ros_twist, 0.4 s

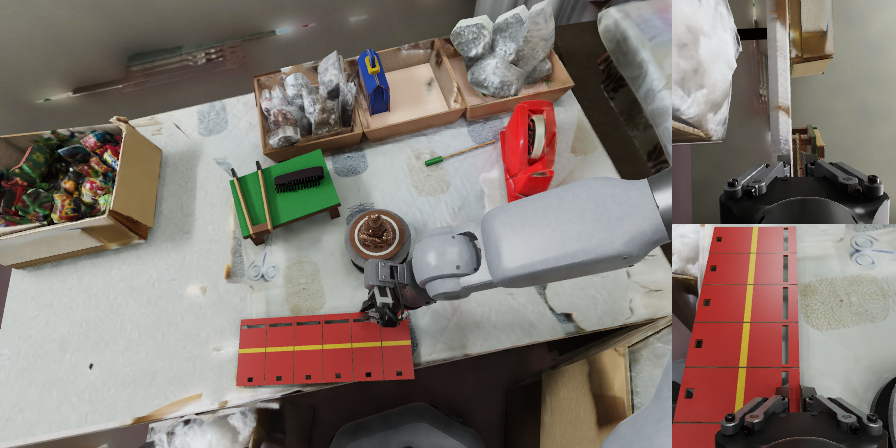R 343 -49 22, 13 47 -88, 97 -25 1, 12. L 168 234 3, 100 -6 -1, 1 0 100, 12. Camera 137 -56 851, 45 0 -89, -27 -95 -14

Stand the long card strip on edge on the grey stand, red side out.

right_twist: {linear: {x: -0.042, y: 0.178, z: -0.002}, angular: {x: 0.00, y: -0.01, z: -0.43}}
right_gripper: {position: 0.000}
left_twist: {linear: {x: 0.000, y: 0.000, z: 0.000}, angular: {x: 0.00, y: 0.00, z: 0.00}}
left_gripper: {position: 0.011}
